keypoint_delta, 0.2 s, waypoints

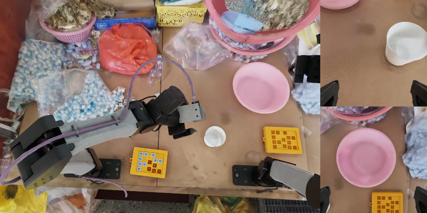R 409 543 288, 2 89 46, 100 0 -4, 90. L 104 730 196, 72 69 8, 12 -2 -99, 73. Camera 842, 0 95 32, 100 0 0

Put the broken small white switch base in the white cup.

R500500500 L487491528421555501416557478
